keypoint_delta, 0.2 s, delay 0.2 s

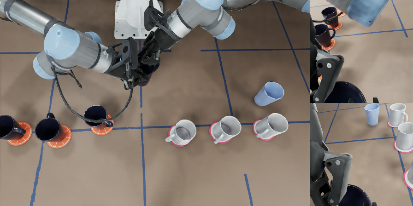R -12 598 359, 64 76 14, 6 13 -99, 10. L -27 597 433, -64 76 -14, -5 14 99, 33. Camera 808, 4 92 40, 100 -5 0

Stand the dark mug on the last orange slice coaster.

R498499500500501489499499510 L521460505500501504500500495
